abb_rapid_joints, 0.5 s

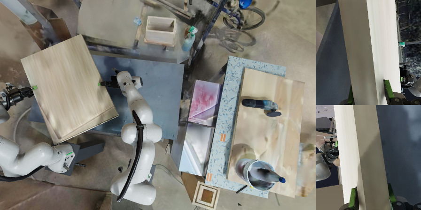R joints -4 63 34 -85 58 125 -49, 574 162 60, -24 93 -28, 19 -24 -95, 42. L joints 51 41 13 -114 -75 94 70, 422 640 59, 72 -62 -31, 21 -24 95, 42. Camera 368 -353 1287, 13 3 -99, 25 -97 0
T_ROB_R: MoveAbsJ [-3.7,63.3,33.8,-85.1,57.7,125.1,-49.4], vmax, fine, tool0;
T_ROB_R: g_MoveTo 41.7;
T_ROB_L: MoveAbsJ [51.4,41.0,13.5,-114.0,-75.4,93.7,70.5], vmax, fine, tool0;
T_ROB_L: g_MoveTo 41.7;

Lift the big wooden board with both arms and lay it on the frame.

T_ROB_R: MoveAbsJ [-3.4,63.4,33.9,-84.3,57.8,124.8,-49.0], vmax, fine, tool0;
T_ROB_R: g_MoveTo 2.1;
T_ROB_L: MoveAbsJ [51.4,40.2,13.3,-114.1,-75.5,93.4,70.4], vmax, fine, tool0;
T_ROB_L: g_MoveTo 1.7;
